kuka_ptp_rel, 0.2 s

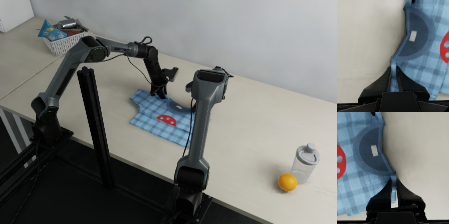R joints 6 125 -84 23 47 -76, 416 -142 19, 8 30 -95, 96 -28 -1, 12. L joints -25 135 -100 -21 53 66, 425 45 20, 4 -29 -95, -98 -20 2, 12. Camera -550 -531 955, 64 36 -67, 49 -87 0

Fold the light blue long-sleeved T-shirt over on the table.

R: PTP_REL {A1 0.00, A2 -0.13, A3 0.40, A4 -0.15, A5 -0.15, A6 0.04}
R: GRIP(4.6)
L: GRIP(3.2)
